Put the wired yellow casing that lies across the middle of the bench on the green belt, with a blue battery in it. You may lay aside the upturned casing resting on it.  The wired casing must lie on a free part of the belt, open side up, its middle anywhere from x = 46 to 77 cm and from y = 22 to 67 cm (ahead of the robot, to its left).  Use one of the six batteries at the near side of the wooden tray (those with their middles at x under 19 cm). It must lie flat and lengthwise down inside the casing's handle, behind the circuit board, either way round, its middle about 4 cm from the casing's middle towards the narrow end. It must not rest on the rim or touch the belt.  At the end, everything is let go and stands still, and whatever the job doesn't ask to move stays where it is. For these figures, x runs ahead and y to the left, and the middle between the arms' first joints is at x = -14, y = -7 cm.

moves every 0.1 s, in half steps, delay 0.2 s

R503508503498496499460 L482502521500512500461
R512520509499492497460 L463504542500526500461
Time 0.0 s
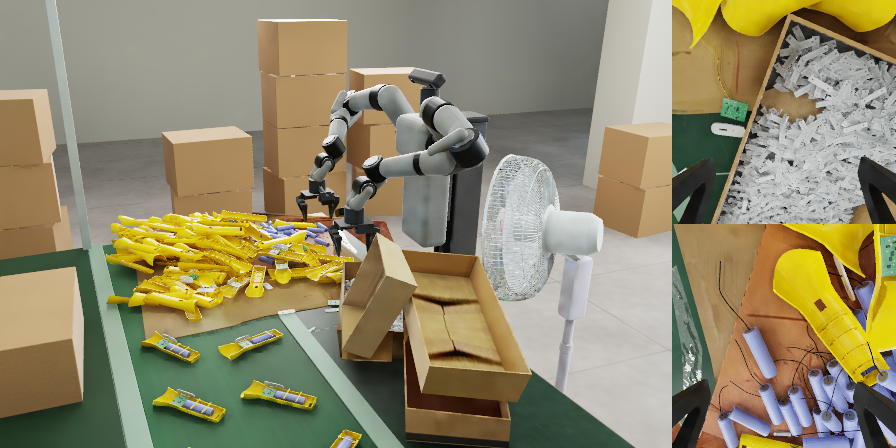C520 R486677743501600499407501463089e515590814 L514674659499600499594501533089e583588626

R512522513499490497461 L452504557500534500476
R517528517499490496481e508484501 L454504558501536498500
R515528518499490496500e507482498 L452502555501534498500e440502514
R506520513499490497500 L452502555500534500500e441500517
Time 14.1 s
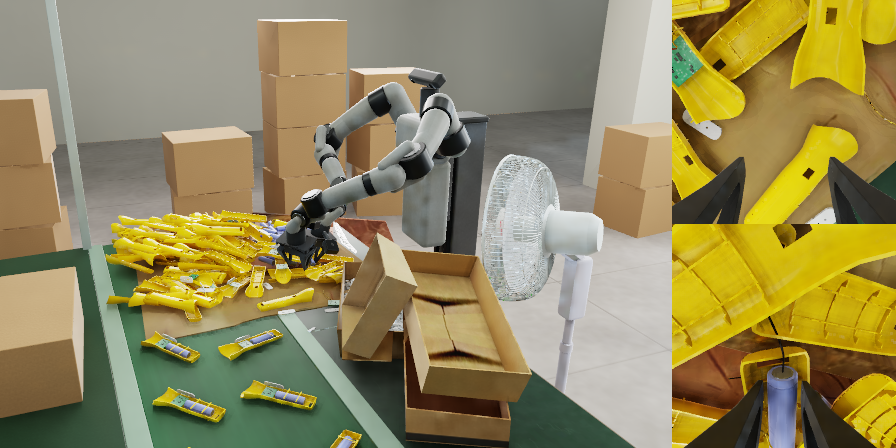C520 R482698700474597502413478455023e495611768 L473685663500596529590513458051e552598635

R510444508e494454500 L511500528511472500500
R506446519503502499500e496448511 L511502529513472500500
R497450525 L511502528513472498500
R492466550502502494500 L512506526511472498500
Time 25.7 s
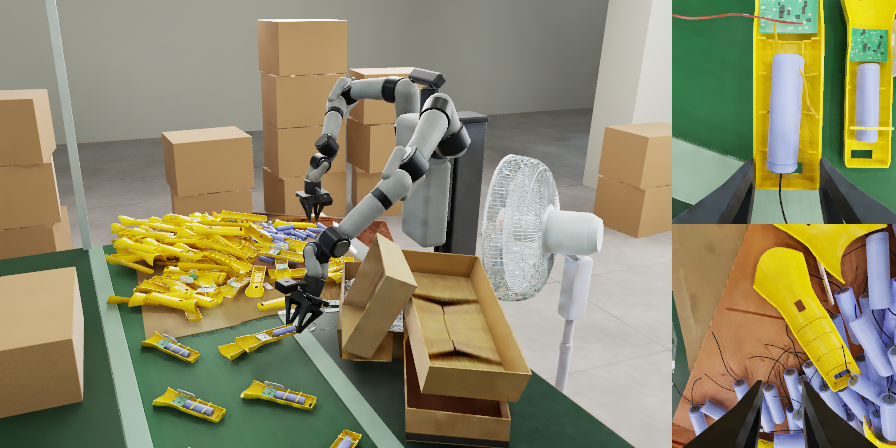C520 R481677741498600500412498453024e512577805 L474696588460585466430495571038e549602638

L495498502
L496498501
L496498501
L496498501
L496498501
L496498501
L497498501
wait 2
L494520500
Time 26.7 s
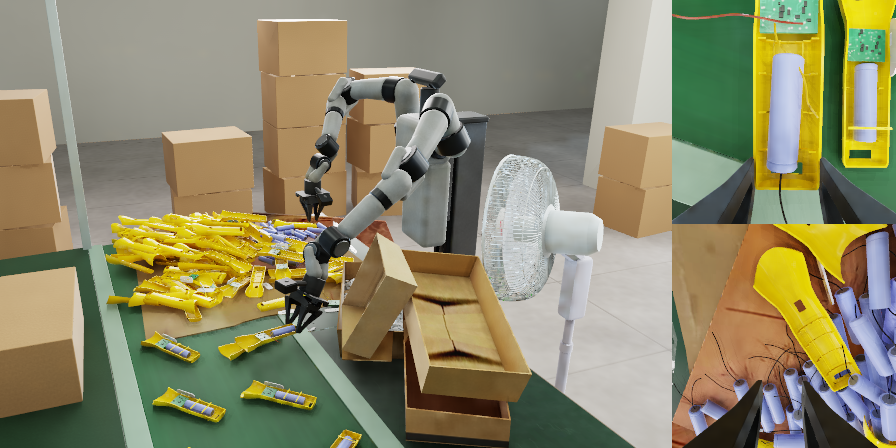C520 R481677741498600500412498453024e512577805 L474696588460585467431495572038e548602638

L488542498
L490548505
L497544514
L498528510
L499518502
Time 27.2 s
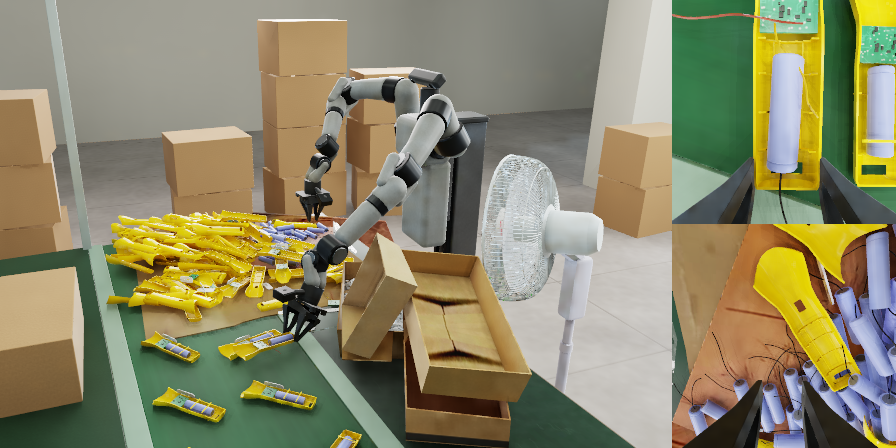C520 R481677741498600500412498453024e512577805 L473702587459585466430496572038e545607641

L499510497
L497506501
L499504504500500500520
L499502502500500500520
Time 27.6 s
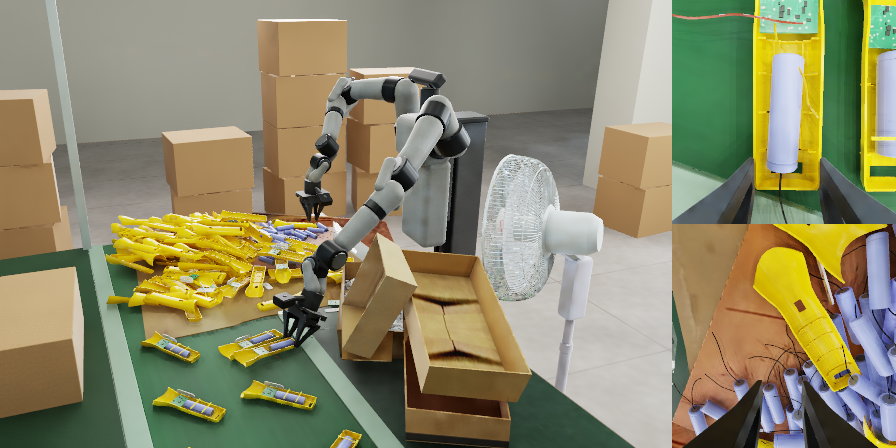C520 R481677741498600500412498453024e512577805 L473705588459585466431495572038e543610643

L500500500500500500514
hold
hold
hold
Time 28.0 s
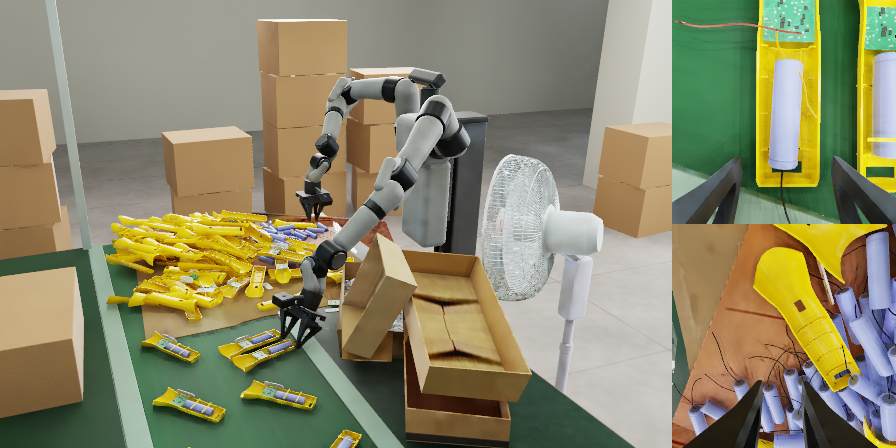C520 R481677741498600500412498453024e512577805 L472705588459585466431495572056e543610643

hold
L502498501
L502496501
L503490503e504486499
L510484497498500499500
L508468496497504501500
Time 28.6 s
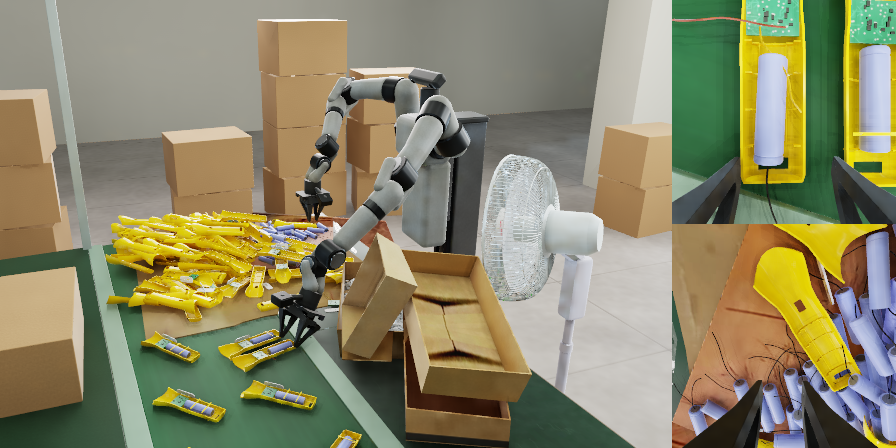C520 R481677741498600500412498453024e512577805 L472706590459585468432495573056e543609643

L506456500
L513440498497506501500
L519432501497508501500
L513452492
